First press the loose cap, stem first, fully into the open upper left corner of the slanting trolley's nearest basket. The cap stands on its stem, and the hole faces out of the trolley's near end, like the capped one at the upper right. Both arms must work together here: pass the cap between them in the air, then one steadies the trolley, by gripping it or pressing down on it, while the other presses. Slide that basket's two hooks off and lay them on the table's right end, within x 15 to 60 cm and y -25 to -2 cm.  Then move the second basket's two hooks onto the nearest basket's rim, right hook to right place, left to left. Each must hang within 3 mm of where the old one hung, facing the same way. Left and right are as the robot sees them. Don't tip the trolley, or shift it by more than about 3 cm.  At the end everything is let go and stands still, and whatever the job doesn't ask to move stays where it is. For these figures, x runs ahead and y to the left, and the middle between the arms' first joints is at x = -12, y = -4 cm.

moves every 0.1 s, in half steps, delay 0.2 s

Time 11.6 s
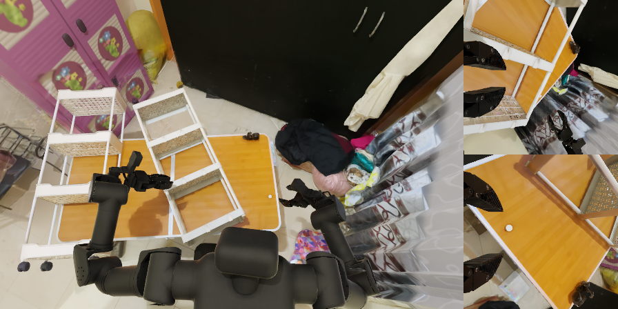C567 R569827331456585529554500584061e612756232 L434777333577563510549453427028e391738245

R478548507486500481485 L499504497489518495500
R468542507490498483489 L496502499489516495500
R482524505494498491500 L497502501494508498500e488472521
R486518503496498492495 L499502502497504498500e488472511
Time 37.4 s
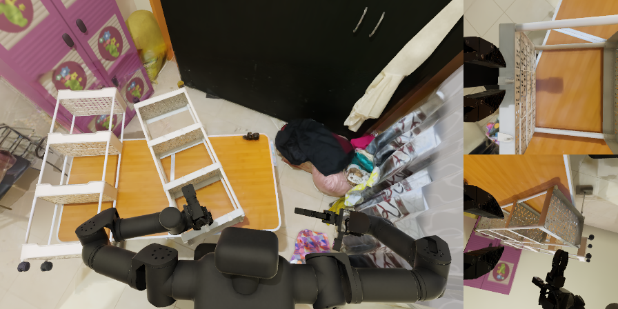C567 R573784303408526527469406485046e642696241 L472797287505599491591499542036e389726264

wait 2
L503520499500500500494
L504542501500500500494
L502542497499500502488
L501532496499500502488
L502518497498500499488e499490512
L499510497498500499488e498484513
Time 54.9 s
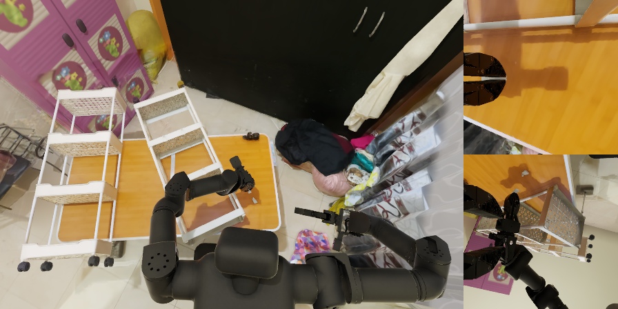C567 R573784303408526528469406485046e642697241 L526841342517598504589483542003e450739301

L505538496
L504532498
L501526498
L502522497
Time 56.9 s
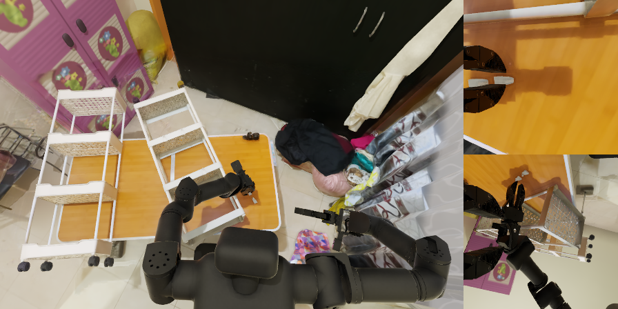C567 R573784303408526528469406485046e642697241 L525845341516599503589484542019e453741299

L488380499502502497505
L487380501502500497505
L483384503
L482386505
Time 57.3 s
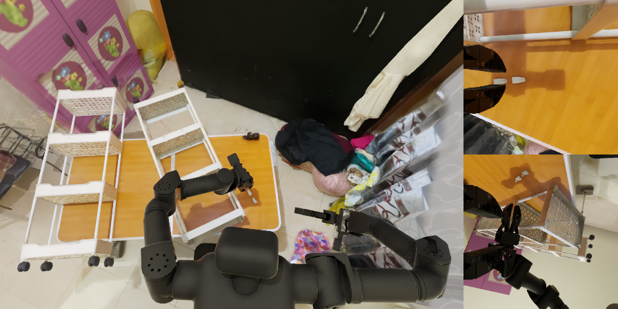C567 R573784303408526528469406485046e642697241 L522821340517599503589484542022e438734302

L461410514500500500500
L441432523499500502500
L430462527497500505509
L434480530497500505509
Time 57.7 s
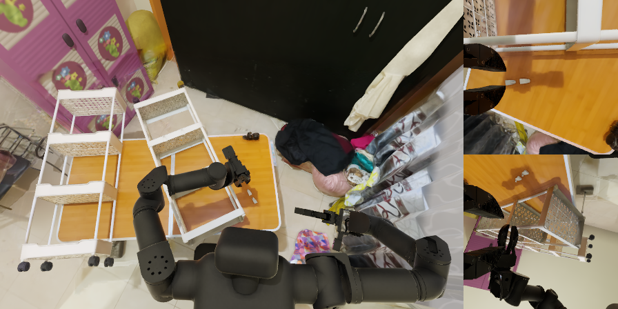C567 R573784303408526528469406485046e642697241 L513803341516599502589485542023e428727303

L432488531497500505507
L455492523
L455492523498498503506
L443492524495500504505
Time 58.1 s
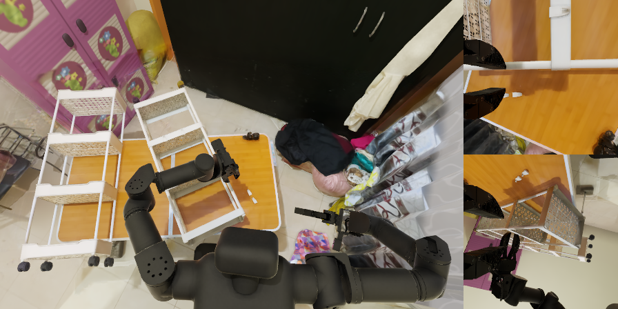C567 R573784303408526528469406485046e642697241 L501801346513599499590489542031e421722302

L429490533497498505500
L453492523
L454492522498498503500
L443492524495500504500
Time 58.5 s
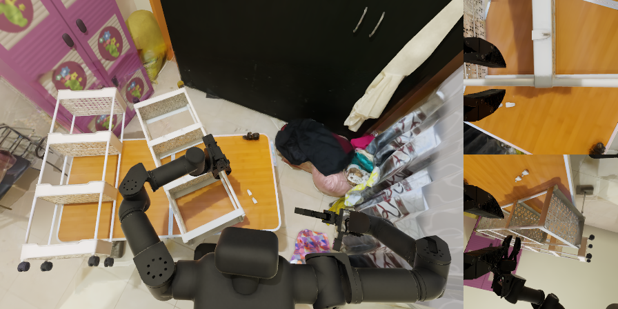C567 R573784303408526528469406485046e642697241 L490800350510599496590492542036e418720301

L432490531
L453492523498498503500
L462494517
L465494515499500502500
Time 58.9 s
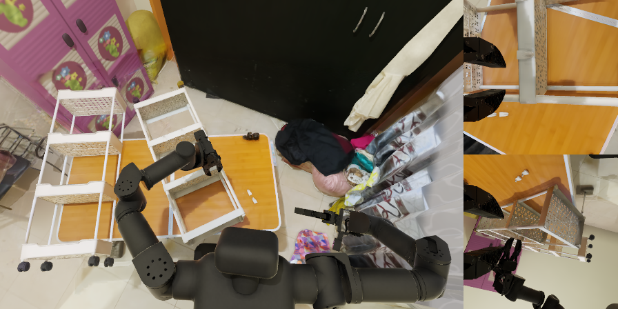C567 R573784303408526528469406485046e642697241 L479799353508599493591496542036e416718300

L464494517498498503500
L471494514
L479496510
L483496508
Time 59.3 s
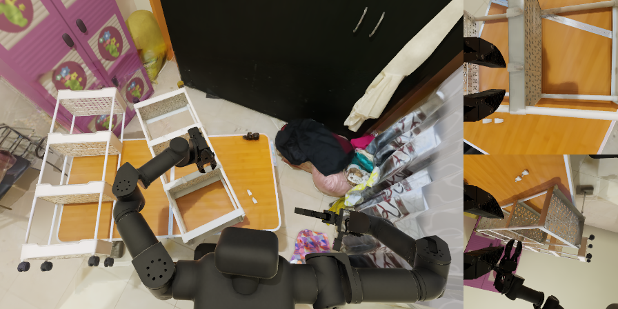C567 R573784303408526528469406485046e642697241 L472798356506599492591498542036e415717300

L484496509499500502500
L487498508
L490498508
L491498506
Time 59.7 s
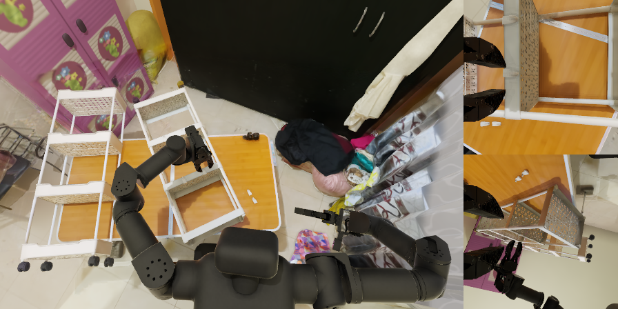C567 R573784303408526528469406485046e642697241 L469798357505599491591499542036e414716300

L488496507
L492496504
L495498504
hold
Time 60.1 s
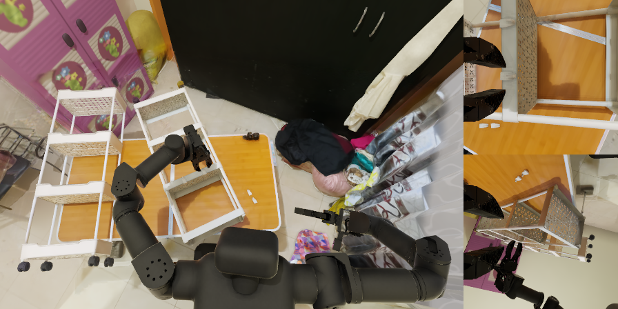C567 R573784303408526528469406485046e642697241 L467798358505599491591499542036e415716300

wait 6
L500512500499500502494
L500522500499500502494
L501526498499500502488
L499524497499500502488
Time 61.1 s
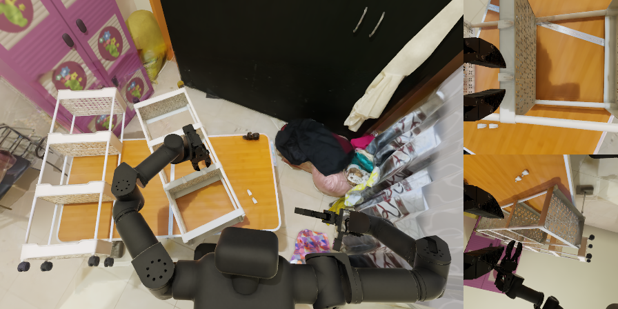C567 R573784303408526528469406485046e642697241 L467799358505599491591499542032e415716300

L501520498500500500488
L501516498500502500491
L501516498500502500495
L501516498
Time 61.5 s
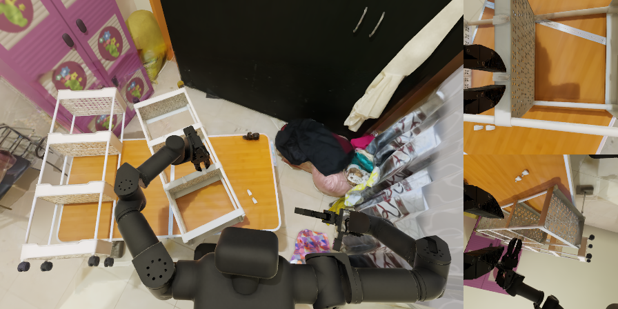C567 R573784303408526528469406485046e642697241 L467803358505599491591500542018e416717301

L501516496
L502512497
L501508498497500501494
L501504498499500502494
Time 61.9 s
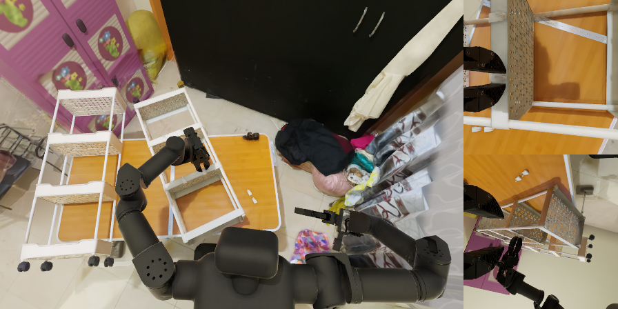C567 R573784303408526528469406485046e642697241 L467805358505599491591499542017e417718301

L501502498500500500495
hold
hold
hold
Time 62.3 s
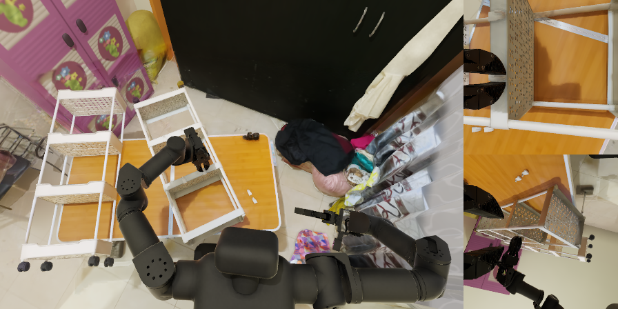C567 R573784303408526528469406485046e642697241 L467806358505599491591500542011e417718301

hold
L501500498500500500495
L500500500500500500495
L500500500500500500494
L500500500500500500495
hold
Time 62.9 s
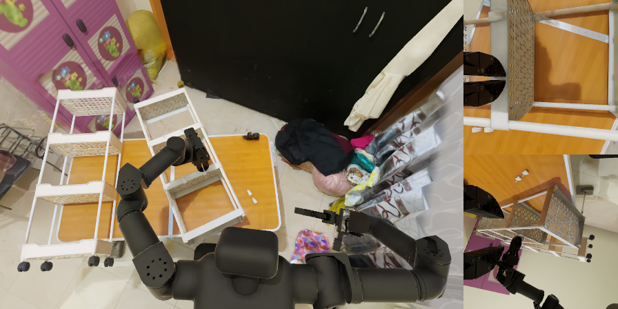C567 R573784303408526528469406485046e642697241 L467806358505599491591500542003e417719301

hold
hold
L500500500500500500504
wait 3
L506500487
L511500476
L515488467
L517478465
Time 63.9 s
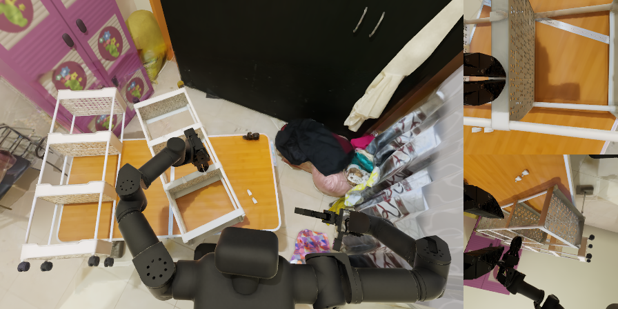C567 R573784303408526528469406485046e642697241 L468806356505599491591500542003e415718300

L524466458
L531458448502500501500
L535472442504502501500
L540488438
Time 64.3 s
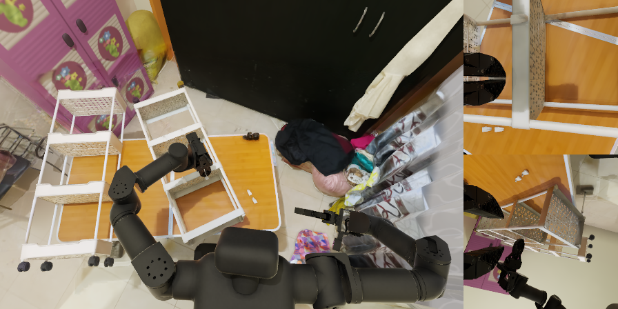C567 R573784303408526528469406485046e642697241 L472800347504600491590501543003e411718297

L538498434503502502500
L525500456e494490498
L526500455e496488499
L527498450503500502500
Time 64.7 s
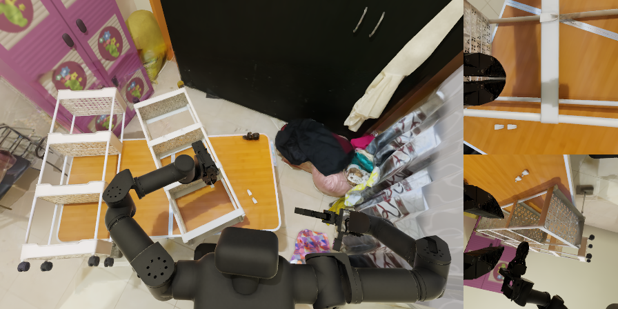C567 R573784303408526528469406485046e642697241 L479799336503600493591500542003e407718294

L537500436506502502500
L524502454
L526500452
L530500445503500502500e511492512
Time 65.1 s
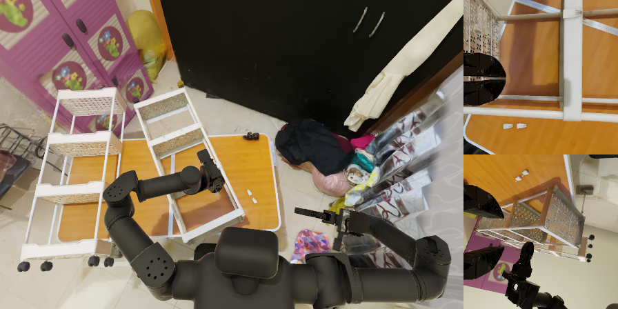C567 R573784303408526528469406485046e642697241 L485798326503600497591499542003e408718294

L540502431e519492518
L523500455
L524500458503502502500
L531500448505500503500
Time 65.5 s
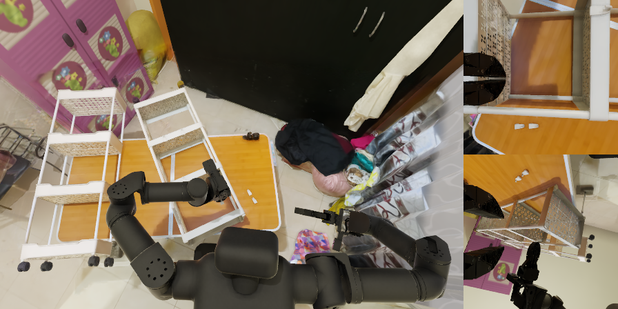C567 R573784303408526528469406485046e642697241 L491798316502600498591499542003e410718296

L536504433e538492529
L523504453502502501500e531478529
L513506470
L514514469
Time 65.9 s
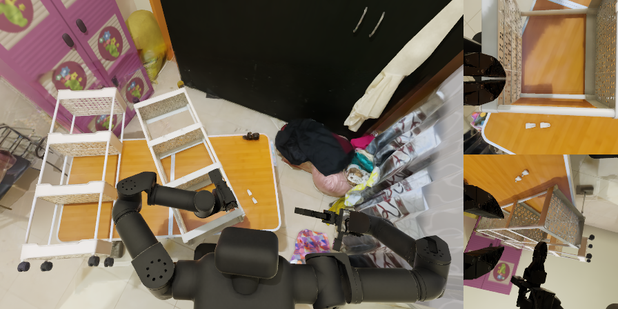C567 R573784303408526528469406485046e642697241 L497798307500600501590499543003e415718300

L513516467
L510512471e526484518
L509510477e527476521
L503504488
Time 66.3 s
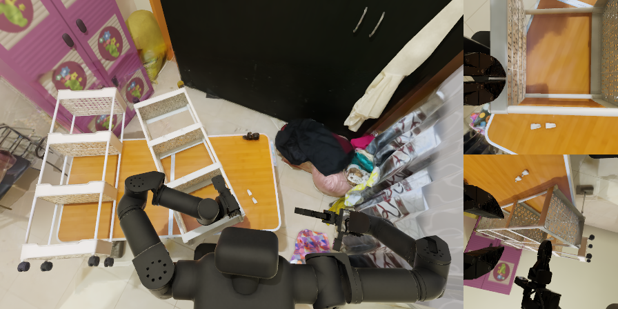C567 R573784303408526528469406485046e642697241 L500801300501600501590499543003e419718302

L502506489
L505506489
L505506489
L505506486e516492509
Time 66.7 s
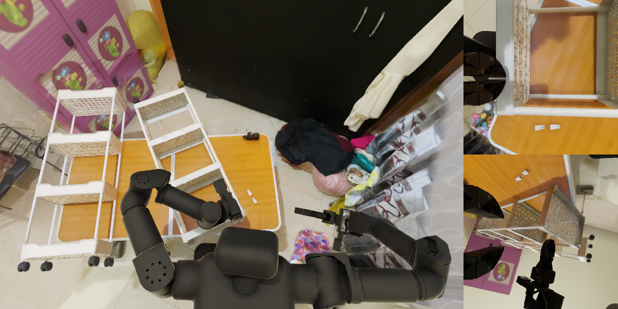C567 R573784303408526528469406485046e642697241 L501802299500600502590499543003e423716305

L503506488e515490510
L501502496
hold
hold
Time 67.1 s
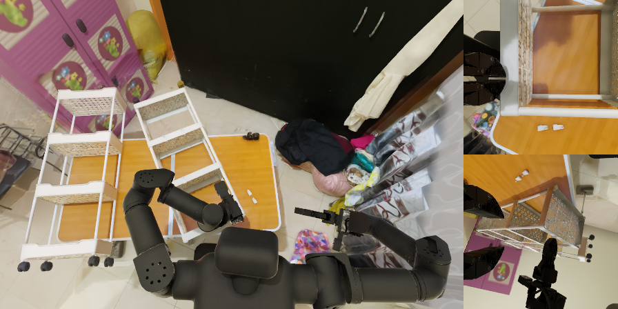C567 R573784303408526528469406485046e642697241 L502803297500600502591499542003e425716306

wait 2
L501508498500500500506
L503516499
L501516498
L498512499
L498506503
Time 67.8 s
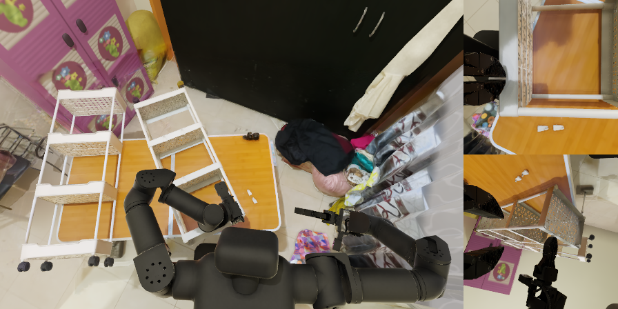C567 R573784303408526528469406485046e642697241 L502805297500600502591499542003e425716306

L497504508
L495502511494500498500
L494502513489500495500
L494500515487498494500
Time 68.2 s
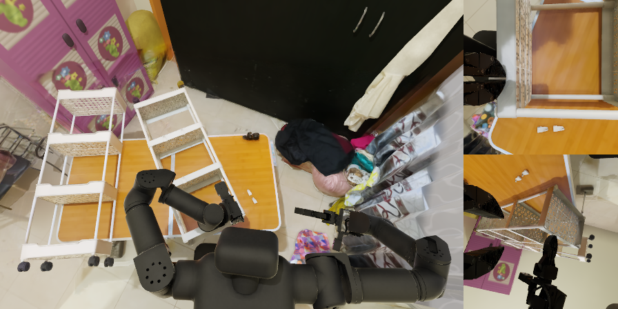C567 R573784303408526528469406485046e642697241 L502806297501600499591500541003e424716305

L494502513487498494500
L498502511492498497500e478518483
L495500511e486522485
L496502509
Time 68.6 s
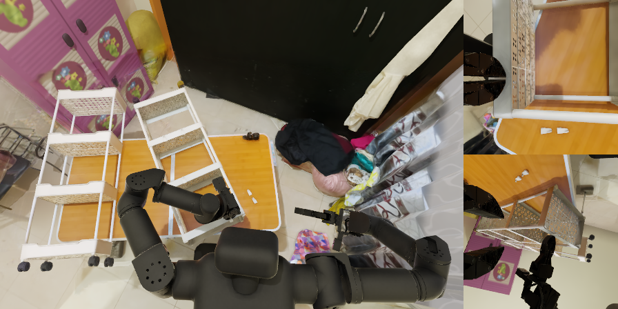C567 R573784303408526528469406485046e642697241 L501806299504600492591500542003e419716302

L494502513
L495502511498498499500
L498500506
L497500505
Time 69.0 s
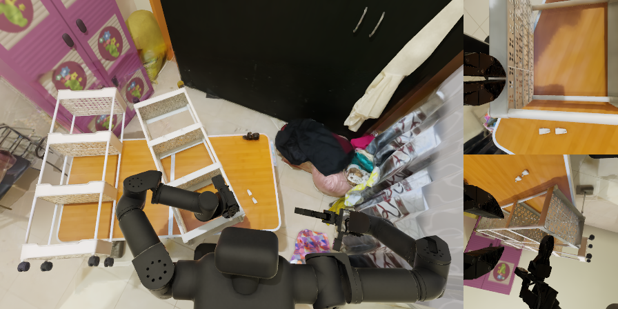C567 R573784303408526528469406485046e642697241 L500806301505599490591500542003e417718301

L497500505
L499500504
L499500504
L498500503
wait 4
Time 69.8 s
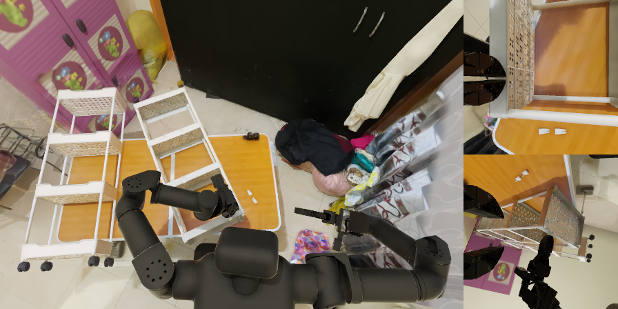C567 R573784303408526528469406485046e642697241 L500806301505599490591500542003e417718301

L500500500500500500514
L500500500500500500513
L501500498500500500509
hold
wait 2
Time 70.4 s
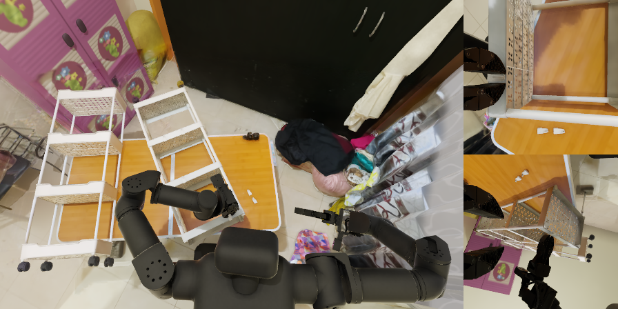C567 R573784303408526528469406485046e642697241 L500806302505599491590500543014e417718301

hold
L502486497500502500509
L502472497500500500509
L502458501501500498523
L501452503501500498519
L501470506503500499513
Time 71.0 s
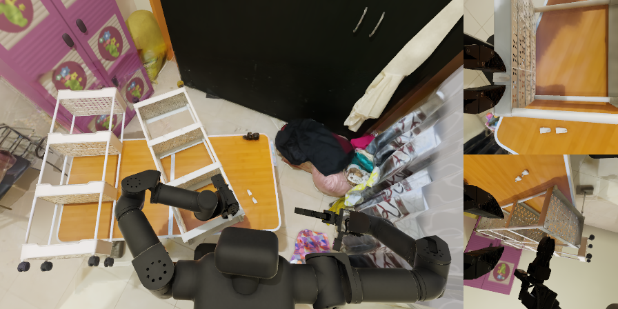C567 R573784303408526528469406485046e642697241 L500801300505599490591500542026e416717301

L501490506503500499505e499506497
Le498510496
hold
hold
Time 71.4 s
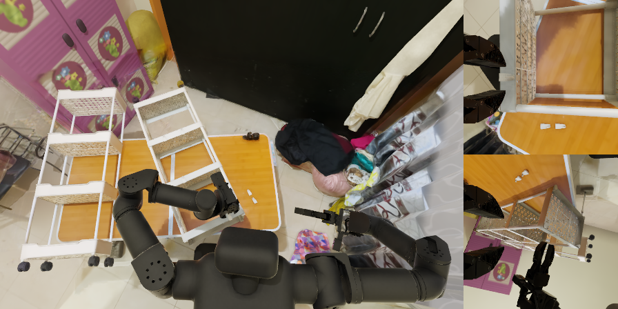C567 R573784303408526528469406485046e642697241 L500798301505599491591499542039e415716301

hold
L476500520
L454500539
L447498549
L447498546
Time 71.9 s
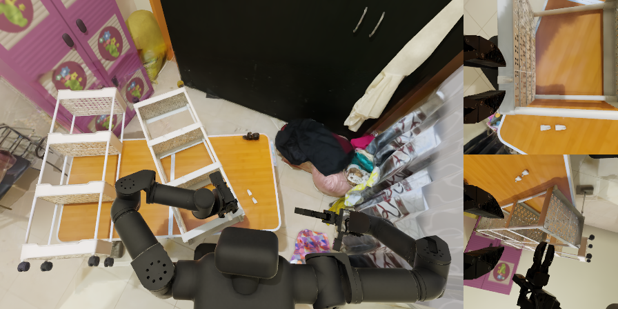C567 R573784303408526528469406485046e642697241 L495798304505599490591500541039e412715298

L446498548
L446498548
L448498547
L444500549
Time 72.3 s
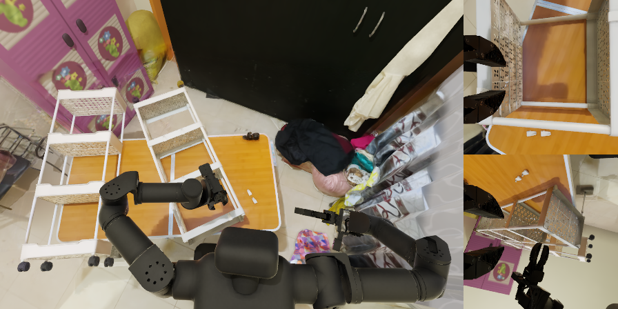C567 R573784303408526528469406485046e642697241 L485798313505599490591499541039e404711293

L446500548e479498478
L446498548e482500480
L445500545
L446500543
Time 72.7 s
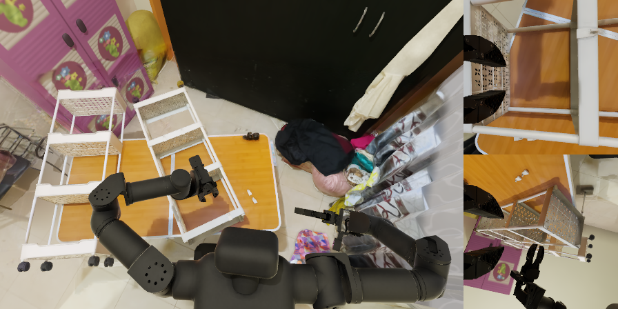C567 R573784303408526528469406485046e642697241 L474798322505599491591499541039e399709289

L447498546
L444498549
L446500548
L446498548
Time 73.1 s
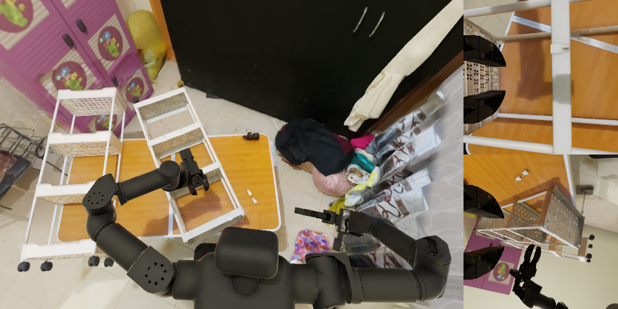C567 R573784303408526528469406485046e642697241 L462798330505599490591499541039e396708287

L446498548
L449498545
L469498527
L477498523
